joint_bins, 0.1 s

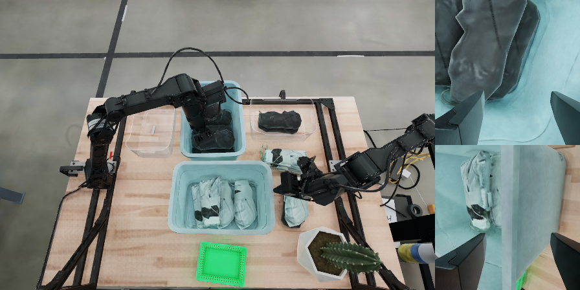R joints 28 64 54 -44 19 112, -87 -181 200, 3 67 -74, -1 -74 -67, 49. L joints 22 118 114 -81 10 -1, 121 68 173, -13 -16 -98, -92 -35 18, 51. Camera -260 7 934, 41 1 -91, 0 -100 -1

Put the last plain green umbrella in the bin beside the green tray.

129 128 130 123 129 130 158 127 122 122 132 129 123 159
